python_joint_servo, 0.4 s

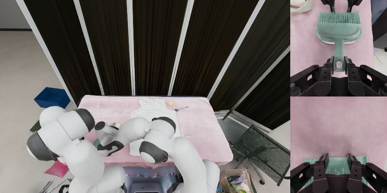R joints 56 39 7 -105 -8 142 109, 299 317 20, 0 -1 -100, -100 -5 0, 40. L joints 18 9 32 -143 -31 127 113, 286 499 80, 5 -46 -89, -99 -10 0, 20. Camera -129 33 1085, 69 1 -73, 3 -100 1
right.servo_j([0.969, 0.680, 0.122, -1.825, -0.136, 2.483, 1.905])
right.gripper.move(0.040)
left.servo_j([0.318, 0.163, 0.551, -2.503, -0.537, 2.212, 1.977])
left.gripper.move(0.020)

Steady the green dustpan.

right.servo_j([0.971, 0.691, 0.118, -1.840, -0.142, 2.528, 1.909])
right.gripper.move(0.039)
left.servo_j([0.317, 0.180, 0.547, -2.509, -0.545, 2.247, 1.987])
left.gripper.move(0.000)
